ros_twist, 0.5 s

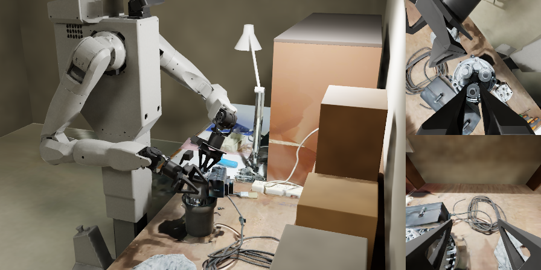R 439 -253 264, 92 -1 -39, -1 -100 1, 89. L 405 -118 277, -30 -41 -86, -81 59 0, 24. Camera 950 -1664 1012, -31 89 -34, 94 33 0

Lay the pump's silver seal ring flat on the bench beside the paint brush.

right_twist: {linear: {x: 0.000, y: 0.000, z: 0.000}, angular: {x: 0.00, y: 0.00, z: 0.00}}
right_gripper: {position: 0.089}
left_twist: {linear: {x: 0.000, y: 0.000, z: 0.028}, angular: {x: 0.00, y: 0.00, z: 0.00}}
left_gripper: {position: 0.020}
